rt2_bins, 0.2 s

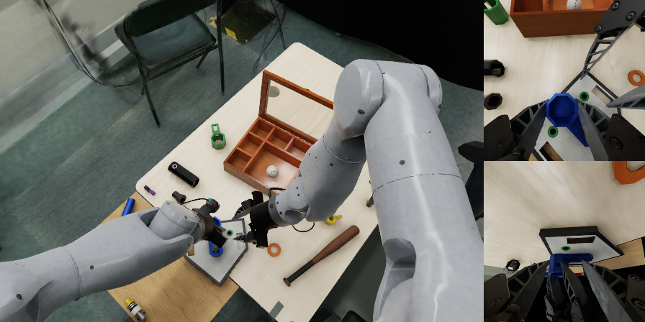R 326 -130 49, 27 63 -73, -91 42 2, 51. L 363 -83 36, 17 -39 -90, -91 -41 0, 42. Camera 91 -19 902, 41 -23 -88, -48 -88 0

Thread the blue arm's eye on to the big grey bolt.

0 128 128 128 128 128 128 89 128 128 128 128 127 128 75
